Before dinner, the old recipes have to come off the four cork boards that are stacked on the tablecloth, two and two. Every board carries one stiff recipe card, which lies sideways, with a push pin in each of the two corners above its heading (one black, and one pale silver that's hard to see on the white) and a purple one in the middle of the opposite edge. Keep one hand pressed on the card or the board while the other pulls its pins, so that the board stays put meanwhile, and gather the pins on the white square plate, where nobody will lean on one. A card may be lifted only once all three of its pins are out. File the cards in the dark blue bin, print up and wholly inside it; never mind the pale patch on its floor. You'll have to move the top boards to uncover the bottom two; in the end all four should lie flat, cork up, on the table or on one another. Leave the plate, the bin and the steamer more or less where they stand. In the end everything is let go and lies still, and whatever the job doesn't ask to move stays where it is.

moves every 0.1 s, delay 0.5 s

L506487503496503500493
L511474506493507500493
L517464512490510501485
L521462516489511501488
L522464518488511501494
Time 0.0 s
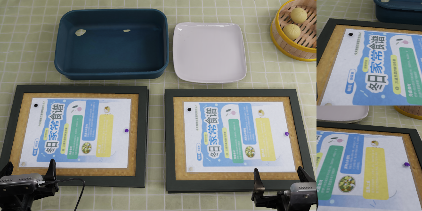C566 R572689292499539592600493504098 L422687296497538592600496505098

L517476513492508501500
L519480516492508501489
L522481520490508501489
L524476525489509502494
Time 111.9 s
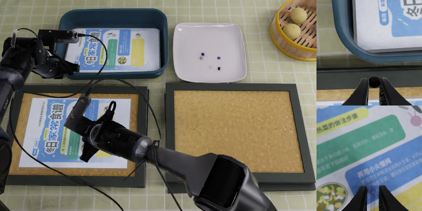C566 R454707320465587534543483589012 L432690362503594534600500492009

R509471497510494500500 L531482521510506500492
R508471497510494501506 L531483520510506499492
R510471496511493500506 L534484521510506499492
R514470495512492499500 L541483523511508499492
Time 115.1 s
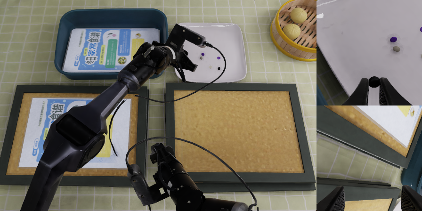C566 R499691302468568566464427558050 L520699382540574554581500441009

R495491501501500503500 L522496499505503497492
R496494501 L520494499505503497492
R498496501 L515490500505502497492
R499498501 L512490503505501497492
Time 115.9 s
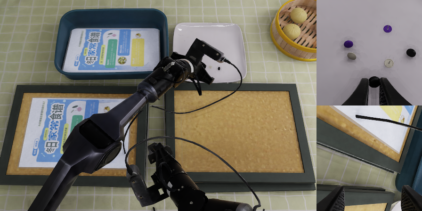C566 R497688301464566566467425557050 L534709378545572552576500435009

L508493503503501498492
L506490502503501499492
L506487501503500499492
L505486501503500498527
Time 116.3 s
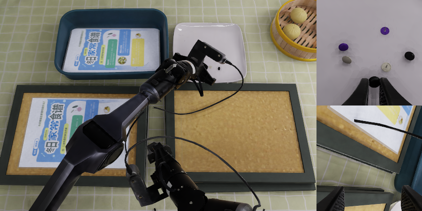C566 R497688301464566566468425557050 L535710379546571553576500435009

L505486501503501498527
L505487500503501498520
L505487500503501499500
L504488501
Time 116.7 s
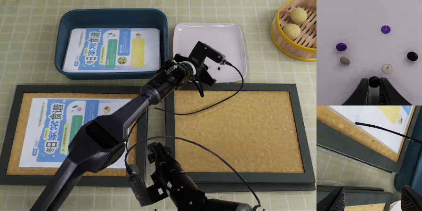C566 R497688301464566566468425557050 L535712380546571553576500435009

L503491501
L501493502
L500495502
L499498501
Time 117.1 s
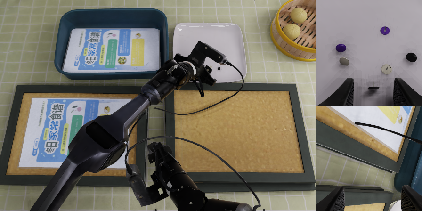C566 R497688301464566566468425557050 L536711380547570554575500434034

hold
L499502500
L499503500
L499503500
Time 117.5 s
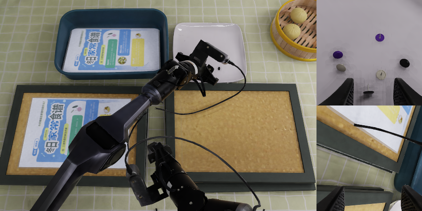C566 R497688301464566566468425557050 L537709380548569555575501434034

L499503500
L499503500
L499503500
L499503499
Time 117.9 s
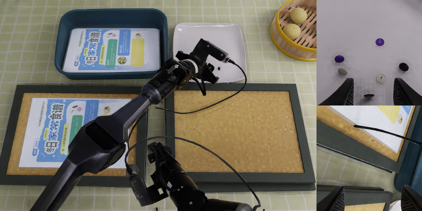C566 R497688301464566566468425557050 L537708380548569555575501434034

L499503500
L499503500
L499502500
L499502500
L499502500
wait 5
L498486501500498498500
L496472502501497496500
L491460502500494493500
L486450503499492491500
L483449504499490491500
L478453502497488490508
L474458499494487490508
L477467498494489492500
L473470496493487491500
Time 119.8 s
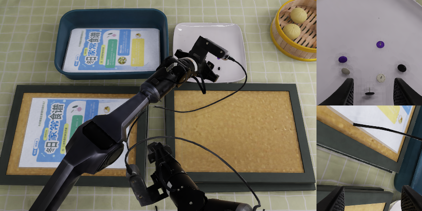C566 R497688301464566566468425557050 L535701380548568556577498437034

L469472493491485490500
L464476490489483489508
L462477490488482489508
L461482487487481490508
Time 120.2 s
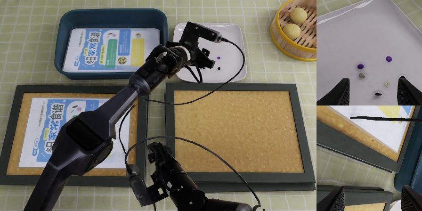C566 R497688301464566566468425557050 L528688381546566559584488448041

L461486485487481490505
L462491482487480491506
L463495481487480491500
L463498480487480491506
